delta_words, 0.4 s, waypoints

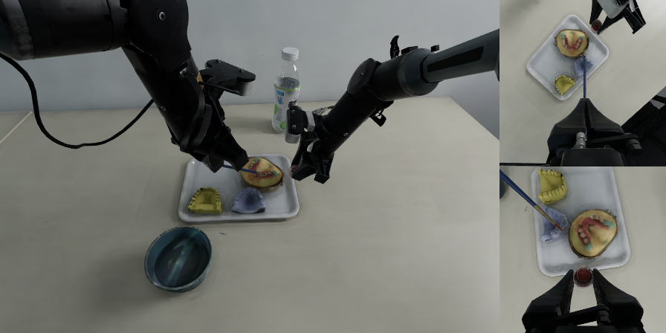R 98 401 391, -44 90 5, 10 0 100, 31. L -59 271 283, 16 97 18, 71 1 -71, 3. Camera 464, -1 71 71, 100 2 0

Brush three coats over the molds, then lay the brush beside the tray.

R right 0 tipaway 0 close 8 L left 20 down 29 near 11 tipnear 4 ccw 10 close 3
